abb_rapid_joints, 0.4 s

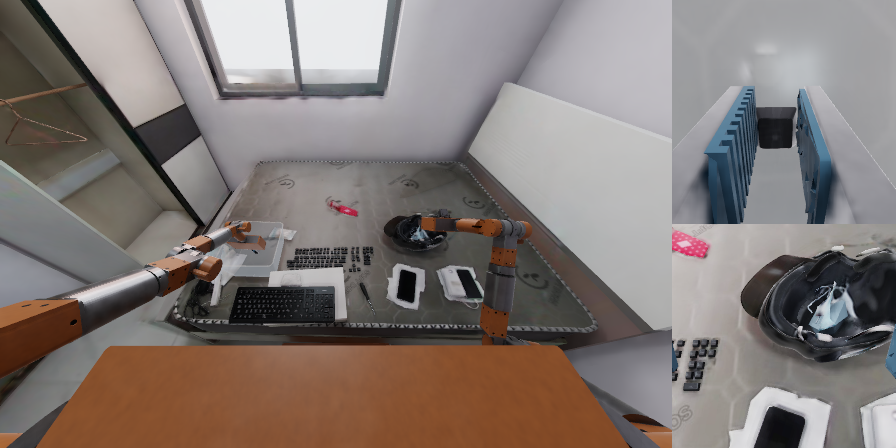R joints 123 -77 -82 -102 15 89 -3, 587 -395 379, 72 0 -69, -1 -100 -2, 88. L joints -138 -88 109 -10 -20 42 2, 674 444 68, 27 -2 -96, -6 -100 0, 15. Torso joints 79. Base. Camera 59 -2 933, 69 0 -73, 0 -100 0
T_ROB_R: MoveAbsJ [122.5,-76.6,-82.2,-101.5,14.9,89.4,-3.5], vmax, fine, tool0;
T_ROB_R: g_MoveTo 88.0;
T_ROB_L: MoveAbsJ [-138.4,-87.8,109.4,-10.2,-19.5,42.5,2.4], vmax, fine, tool0;
T_ROB_L: g_MoveTo 15.5;
Set_torso [79.4];
Set_base [0.0,0.0,0.0];

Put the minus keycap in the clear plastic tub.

T_ROB_R: MoveAbsJ [124.9,-76.4,-82.0,-102.8,14.9,93.0,-3.3], vmax, fine, tool0;
T_ROB_L: MoveAbsJ [-139.3,-87.6,110.4,-10.2,-20.7,43.8,2.4], vmax, fine, tool0;
T_ROB_L: g_MoveTo 0.0;
Set_torso [61.6];
Set_base [-0.1,0.1,0.0];
